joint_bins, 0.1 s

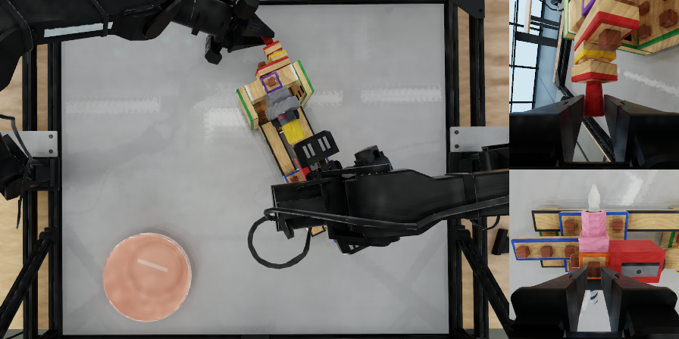R joints 7 102 86 -72 1 162, -37 -124 142, 1 1 -100, 91 42 1, 13. L joints 41 125 76 10 43 -79, 248 -27 109, -15 -89 -44, -20 46 -87, 18. Camera -5 -6 716, 1 1 -100, -1 -100 -1

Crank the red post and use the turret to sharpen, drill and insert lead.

130 127 127 128 128 130 0 128 128 128 128 128 128 0
